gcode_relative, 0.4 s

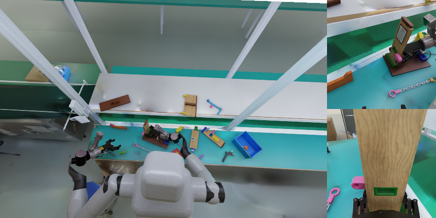R 417 152 74, 30 92 -27, 95 -31 0, 64. L 268 364 164, 56 -55 -62, -58 -80 18, 69. Camera 12 8 1196, 49 1 -87, 6 -100 2

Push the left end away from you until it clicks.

T1 G91 G1 X2.8 Y-1.0 Z0.0 A0.0 B0.0 C0.0 S23.2
T2 G91 G1 X0.0 Y0.0 Z0.0 A0.0 B0.0 C0.0 S69.3
